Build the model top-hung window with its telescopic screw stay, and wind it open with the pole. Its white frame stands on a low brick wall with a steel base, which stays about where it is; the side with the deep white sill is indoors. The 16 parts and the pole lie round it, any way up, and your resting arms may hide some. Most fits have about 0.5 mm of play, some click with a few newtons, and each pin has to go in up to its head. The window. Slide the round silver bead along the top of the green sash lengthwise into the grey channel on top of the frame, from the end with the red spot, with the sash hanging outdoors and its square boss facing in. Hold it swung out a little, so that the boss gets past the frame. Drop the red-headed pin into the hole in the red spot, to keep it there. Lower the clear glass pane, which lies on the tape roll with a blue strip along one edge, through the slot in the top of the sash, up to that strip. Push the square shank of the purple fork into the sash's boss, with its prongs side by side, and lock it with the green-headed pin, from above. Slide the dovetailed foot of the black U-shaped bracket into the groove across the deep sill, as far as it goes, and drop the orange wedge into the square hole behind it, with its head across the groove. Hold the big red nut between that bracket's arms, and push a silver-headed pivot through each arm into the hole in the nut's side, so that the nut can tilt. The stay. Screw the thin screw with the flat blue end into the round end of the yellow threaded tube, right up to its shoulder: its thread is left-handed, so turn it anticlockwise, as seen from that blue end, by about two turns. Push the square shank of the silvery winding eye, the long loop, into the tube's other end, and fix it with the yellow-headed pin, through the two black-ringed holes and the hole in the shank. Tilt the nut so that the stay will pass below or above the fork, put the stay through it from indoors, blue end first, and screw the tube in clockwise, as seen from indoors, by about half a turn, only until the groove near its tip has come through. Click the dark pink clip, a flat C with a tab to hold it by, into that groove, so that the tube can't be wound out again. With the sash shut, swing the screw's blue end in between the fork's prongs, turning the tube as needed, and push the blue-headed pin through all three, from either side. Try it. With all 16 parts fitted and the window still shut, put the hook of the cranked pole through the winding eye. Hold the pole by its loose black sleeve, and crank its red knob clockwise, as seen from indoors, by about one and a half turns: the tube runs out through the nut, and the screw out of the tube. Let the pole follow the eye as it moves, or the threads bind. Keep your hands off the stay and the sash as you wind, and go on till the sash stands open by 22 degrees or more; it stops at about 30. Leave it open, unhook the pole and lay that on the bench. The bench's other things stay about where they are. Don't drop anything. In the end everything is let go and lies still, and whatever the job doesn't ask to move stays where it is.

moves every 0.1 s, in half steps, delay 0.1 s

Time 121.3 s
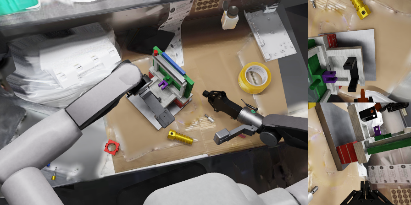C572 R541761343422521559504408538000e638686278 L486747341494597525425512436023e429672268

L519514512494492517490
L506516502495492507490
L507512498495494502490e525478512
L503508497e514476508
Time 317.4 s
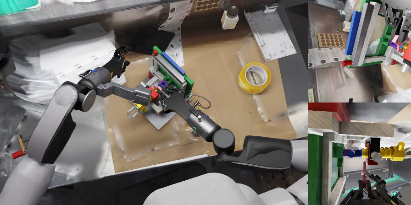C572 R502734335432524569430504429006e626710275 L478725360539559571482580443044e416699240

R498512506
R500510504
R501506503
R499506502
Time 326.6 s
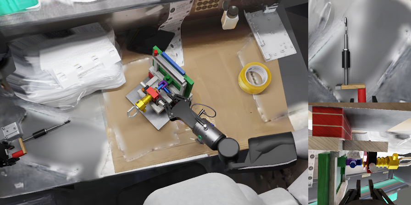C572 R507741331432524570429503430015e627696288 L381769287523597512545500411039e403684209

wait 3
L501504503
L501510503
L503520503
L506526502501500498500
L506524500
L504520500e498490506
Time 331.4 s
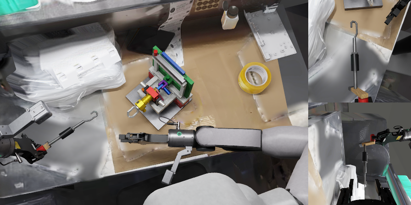C572 R473746297400500502500400500043e612713288 L419735285527596508561489422020e401665198

L627498482495490496490
L620508488493490495490
L595516498495494496490
L571522506496498499490
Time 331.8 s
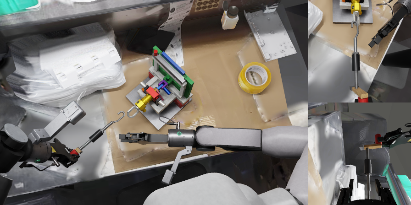C572 R473746297400500501500400500043e612713288 L442735282530595508568485428020e401665200

L545520506
L529516507
L514508503
L506502500e500492506
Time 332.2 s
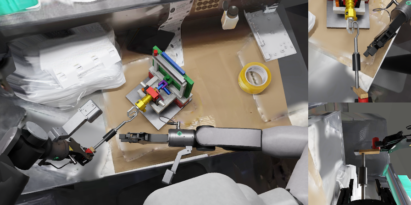C572 R473746297400500502500400500043e612713288 L450739284530595507568484429020e400667205

Le499490502
hold
hold
hold
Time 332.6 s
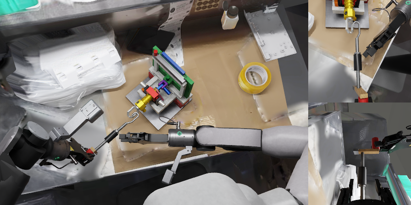C572 R473746297400500502500400500043e612713288 L451739284530595506568483429020e400666206

hold
hold
hold
hold
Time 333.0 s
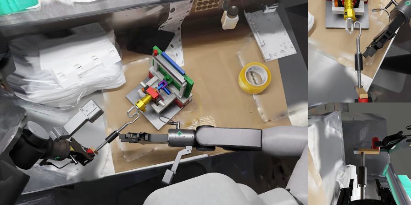C572 R473746297400500502500400500043e612713288 L451739284530595506568483429020e400666206

hold
hold
hold
hold
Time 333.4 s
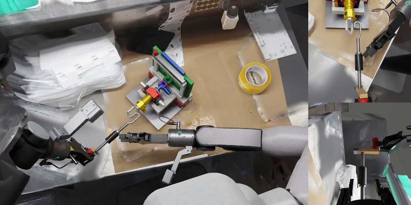C572 R473746297400500502500400500043e612713289 L451739284530595506568483429020e400666206

R496500500
R492500499
R482502497
R475504497
R471504497
R471504497
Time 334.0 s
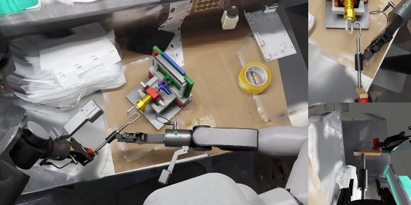C572 R469746297400499502501400500043e609715289 L451739284530595506568483429020e400666206

R480502497
R484500496
R485502499
R484502498
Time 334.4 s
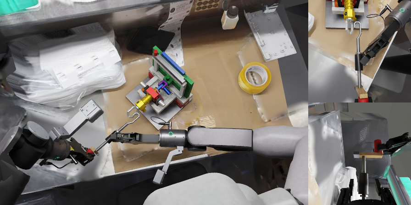C572 R465746297400499502501400500043e606717289 L451739284530595506568483429020e400666206

R488502498
R488502498
R487502499
R490502498
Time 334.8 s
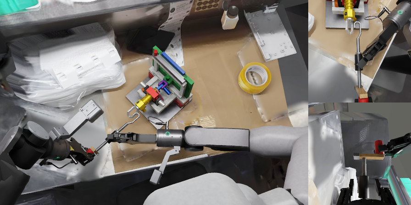C572 R463746297400499501501400500043e604718290 L451739284530595506568483429020e400666206

R492500499
R494502498
R496502499500502500460
R496502499500502500460
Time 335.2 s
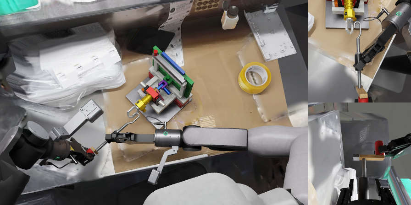C572 R462746297400499502501400500037e603718290 L451739284530595506568483429020e400666206

R497502497500500500469
R500502496500498500481
R500502496500500500481
R499502497500500500481
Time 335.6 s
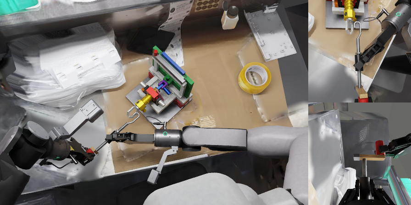C572 R462746297400499502501400500020e603718290 L451739284530595506568483429020e400666206

hold
R500500496
R500500496
R500500496
R500500496
R500500496
R500500496
R500500496
R500500496
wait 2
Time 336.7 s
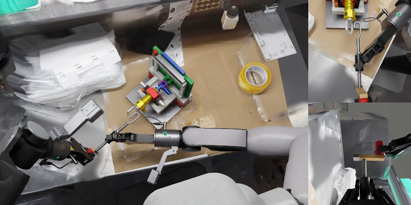C572 R462746297400499502501400500020e603718290 L451739284530595506568483429020e400666206

hold
hold
R496502499 L499502502
R494500498 L496502505
R494502500 L492506510
